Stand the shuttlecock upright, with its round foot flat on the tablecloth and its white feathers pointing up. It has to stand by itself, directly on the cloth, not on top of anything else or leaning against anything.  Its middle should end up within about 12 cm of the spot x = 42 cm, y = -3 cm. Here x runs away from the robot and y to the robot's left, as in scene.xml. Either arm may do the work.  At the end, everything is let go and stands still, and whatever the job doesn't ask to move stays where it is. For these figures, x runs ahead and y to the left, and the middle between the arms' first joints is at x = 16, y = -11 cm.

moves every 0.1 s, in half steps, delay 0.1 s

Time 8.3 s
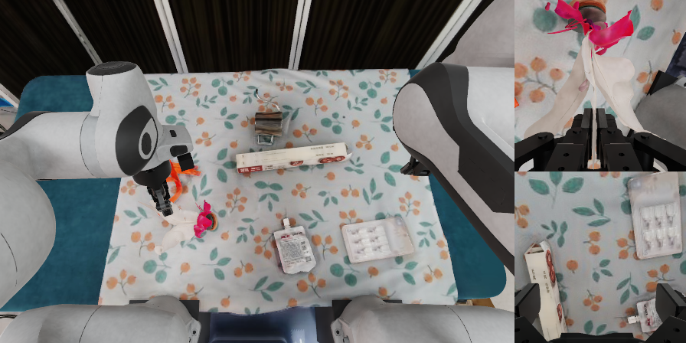C568 R569635316499600499500499400085e567549198 L450667294503591459541462417003e443542220

L567486526470464540497
L571490528470464540497
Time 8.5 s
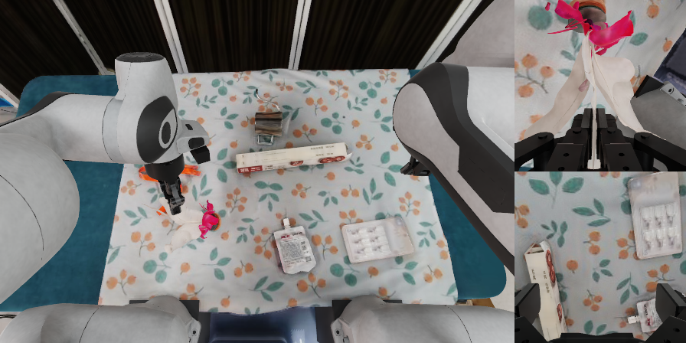C568 R569635316499600499500499400085e567549198 L455665294498588453551460424003e444542225

L572492533470462540497
L572494535470462540497
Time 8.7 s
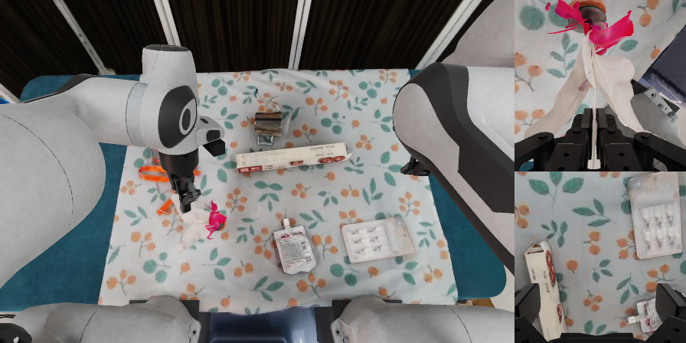C568 R569635316499600499500499400085e567549198 L461665295495584446560459431003e446542233

L571496537472462542497
L571496539472464542497
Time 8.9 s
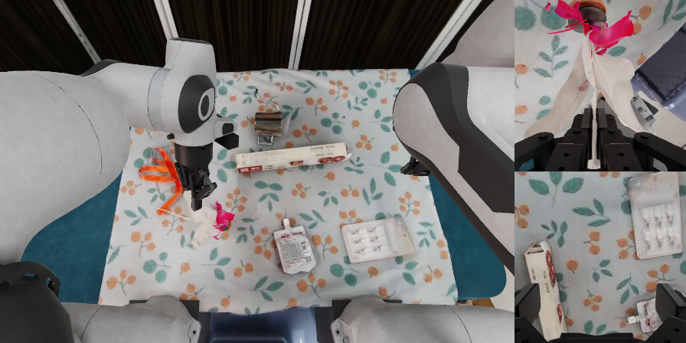C568 R569635316499600499500499400085e567549198 L467664296493578438570460440003e447542242

L567502542472464542497
L562506543474464543497
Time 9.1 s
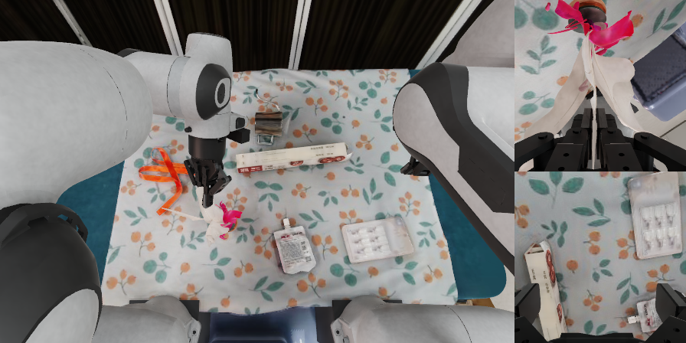C568 R569635316499600499500499400085e567549198 L472664298491573432578462450003e449544251

L539506536481474534497
L527516534483476532497
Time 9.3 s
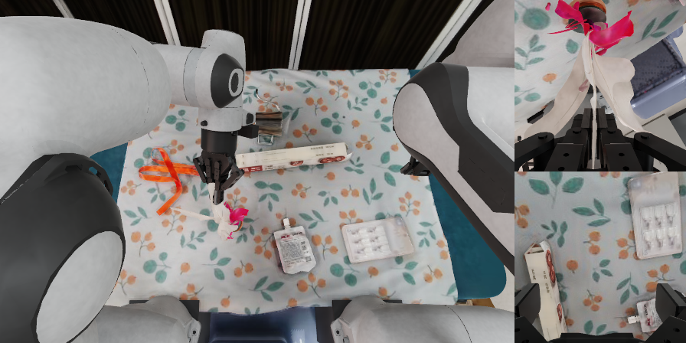C568 R569635316499600499500499400085e567549198 L477665300491567426584465459003e450547260

L520518531486478530497
L516518529488478529497
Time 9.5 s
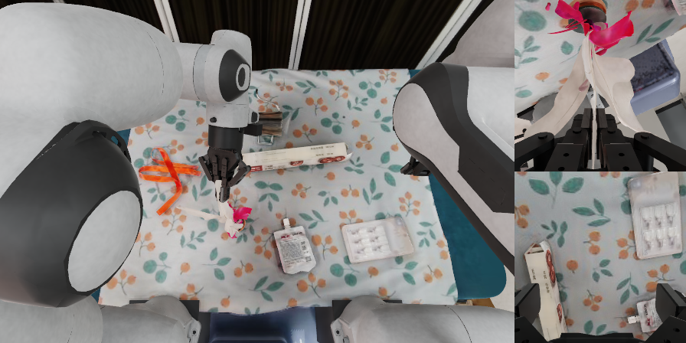C568 R569635316499600499500499400085e567549198 L480667301492562422588467465003e451550267

L512514526490482527497
L509512523495486523497
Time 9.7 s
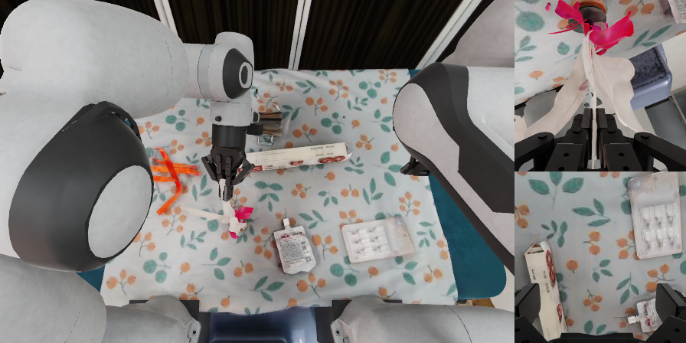C568 R569635316499600499500499400085e567549198 L482669302493558419591470470003e452552272

L503510521497488522497
L501508520497490520497
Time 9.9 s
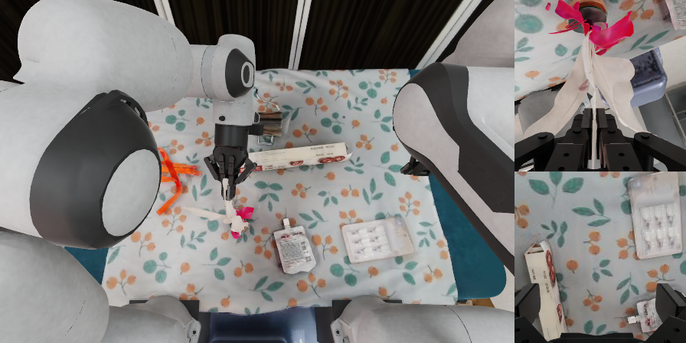C568 R569635316499600499500499400085e567549198 L483671303493556417592472473003e452555275

L499506518499490520497
L499506518499490520497
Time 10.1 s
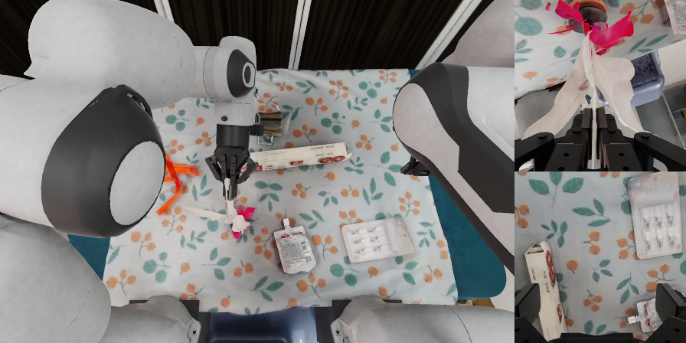C568 R569635316499600499500499400085e567549198 L483672304494554416593473476003e452556278

L497504518499492518497
L496502516502494516497
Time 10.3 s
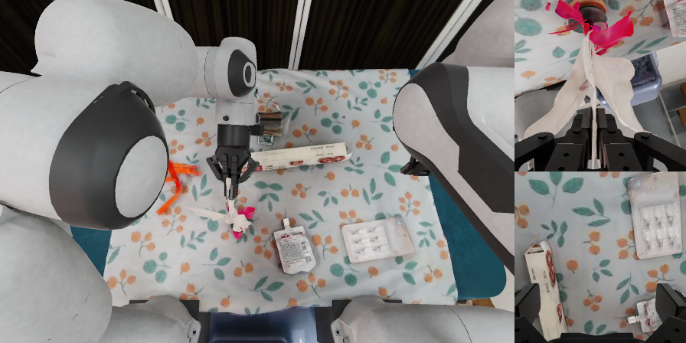C568 R569635316499600499500499400085e567549198 L484673304494553415594474477003e453557279

L494502513502496514497
L492502513504496515497
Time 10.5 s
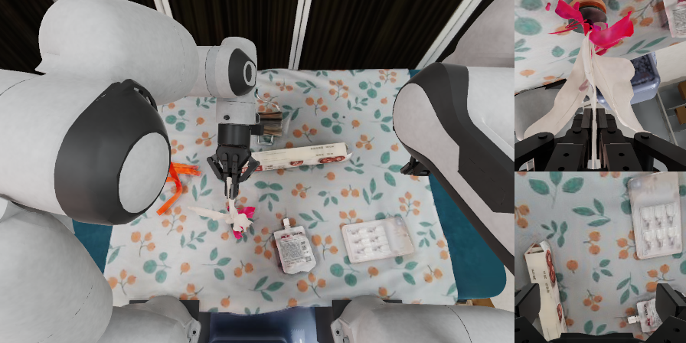C568 R569635316499600499500499400085e567549198 L484673304494552415594475478003e453558280

L492502511504496513497
L492502511504496513497
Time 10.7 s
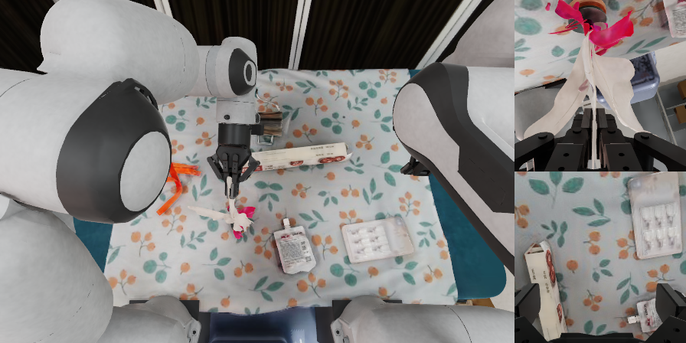C568 R569635316499600499500499400085e567549198 L484673305494552415595475479003e453558280

L490502511505498511497
L490502511505498509497
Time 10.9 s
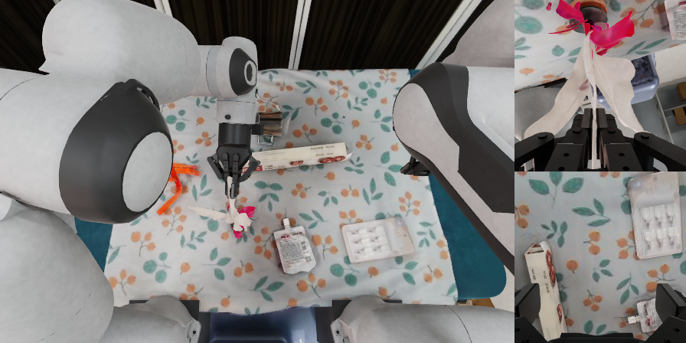C568 R569635316499600499500499400085e567549198 L484673305494552415595478480003e453558280

L491502509503500507497
L491502507
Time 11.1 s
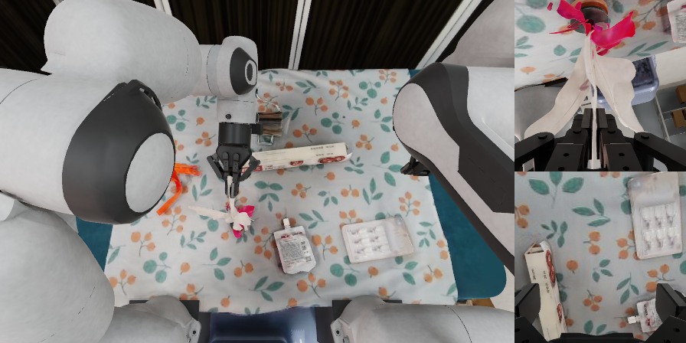C568 R569635316499600499500499400085e567549198 L484673305494552415596480481003e454558280

L493502505
L493502503
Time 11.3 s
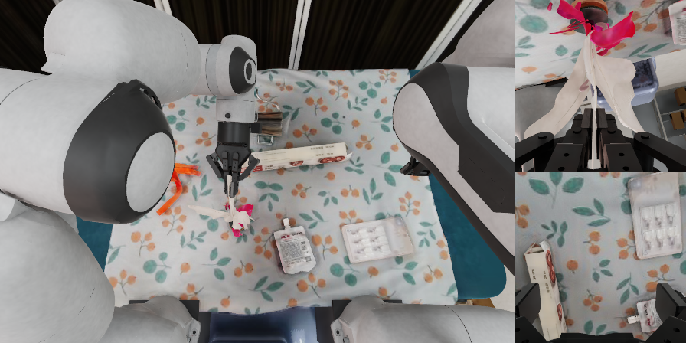C568 R569635316499600499500499400085e567549198 L484673306494552415596481481003e454558280

L496502501
L496502501
L496502501
L494502501
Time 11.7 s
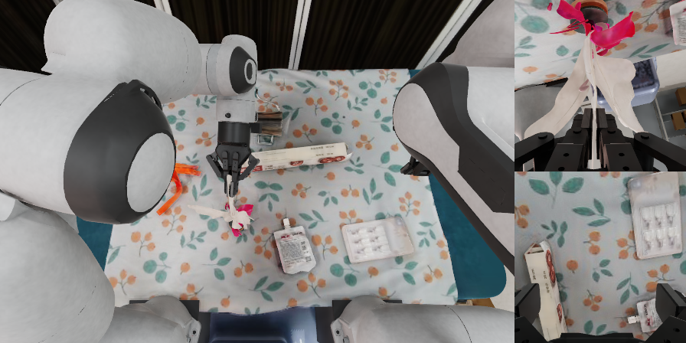C568 R569635316499600499500499400085e567549198 L484673306493553415596481481003e454558280

L496502501
hold
